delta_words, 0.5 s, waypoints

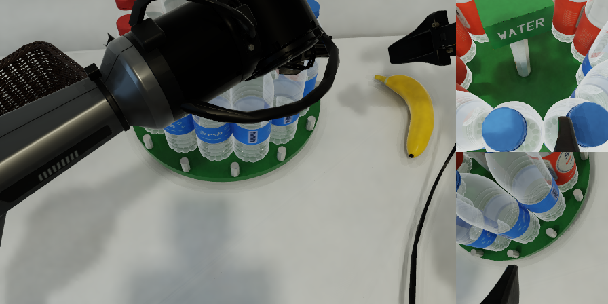R 231 336 359, -53 73 43, 83 34 44, 100. L 23 319 345, 6 76 65, 99 1 -11, 46. Camera 587, -3 84 54, 100 4 0

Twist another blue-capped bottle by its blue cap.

R right 0 tipaway 0 open 1 L left 2 down 17 away 7 tipnear 1 ccw 4 close 28
